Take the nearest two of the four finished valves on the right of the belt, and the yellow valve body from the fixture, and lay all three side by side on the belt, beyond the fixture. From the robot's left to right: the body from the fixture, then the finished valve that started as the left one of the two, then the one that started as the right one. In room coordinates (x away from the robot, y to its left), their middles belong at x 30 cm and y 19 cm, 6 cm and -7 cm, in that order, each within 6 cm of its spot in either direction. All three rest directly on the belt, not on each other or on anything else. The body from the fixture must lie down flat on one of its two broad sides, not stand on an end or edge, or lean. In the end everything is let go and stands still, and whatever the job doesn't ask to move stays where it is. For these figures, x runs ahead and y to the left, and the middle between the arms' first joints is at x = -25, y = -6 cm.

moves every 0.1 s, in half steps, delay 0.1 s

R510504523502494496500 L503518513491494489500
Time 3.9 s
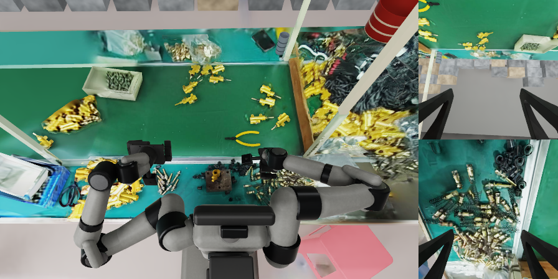C562 R558767360501600497501503600089e613679309 L452694356503563577400503501089e411714271

R518506547504490492500 L506540528480490477500
R524510560504486489491 L508550534475488471500
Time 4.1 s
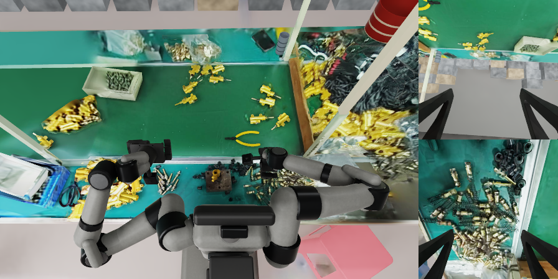C562 R560768362503600497500503600089e612679310 L452696357504565576400508498089e411714272

R518504562505484491491 L509550531475488471500e492478493
R518506562505484491490 L509546528475486471500e494478495
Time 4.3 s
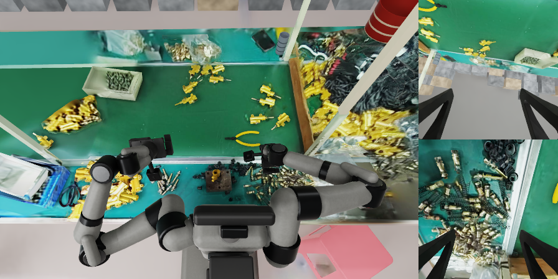C562 R563769368507600499495502600083e611680312 L453700361508571570402518493089e410713272

R520506563505484491495 L509550528472486471500
R519504564505484491492 L512554526472488471500
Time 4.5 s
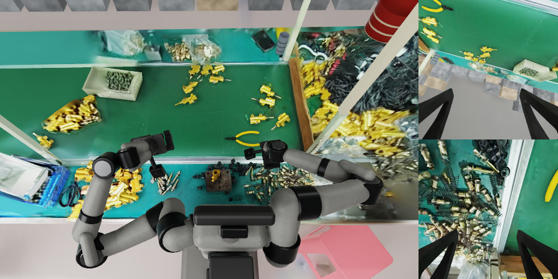C562 R565771373510599500490501599076e610681314 L453704364512575565405527486089e410711271

R520500565505486491495e482500526 L511550524474486470500
R518498569507486490493e482500526 L511550521475486471500
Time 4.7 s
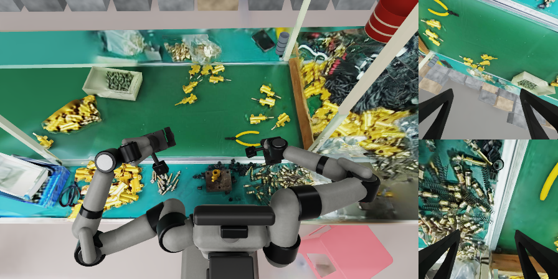C562 R567772378513599501485501599071e609682316 L455709366517579559408535480089e409710273

R520498568507484490495 L513550520475486471500
R516504561504482489492 L516552518474486470500
